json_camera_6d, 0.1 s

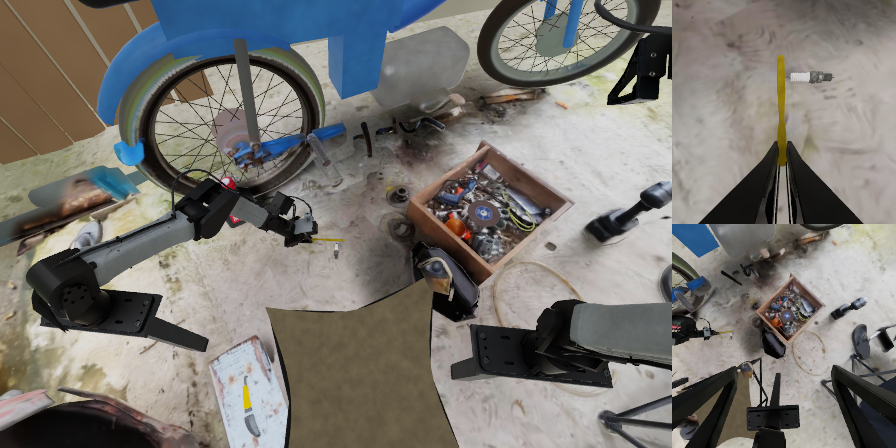R 407 -160 384, 11 4 99, 99 9 -11, 98. L -99 56 1119, 64 37 67, 3 86 -51, 10. Camera 1032, -4 -49 -87
{"right": {"position": [0.407, -0.160, 0.384], "rotation": [0.092, -0.995, 0.028, 0.990, 0.089, -0.112], "gripper": 0.098}, "left": {"position": [-0.099, 0.056, 1.119], "rotation": [0.764, -0.348, -0.543, 0.033, 0.862, -0.506], "gripper": 0.010}}

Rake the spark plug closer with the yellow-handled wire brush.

{"right": {"position": [0.407, -0.160, 0.384], "rotation": [0.092, -0.995, 0.027, 0.990, 0.089, -0.112], "gripper": 0.098}, "left": {"position": [-0.088, 0.077, 1.109], "rotation": [0.767, -0.266, -0.584, -0.077, 0.866, -0.495], "gripper": 0.000}}
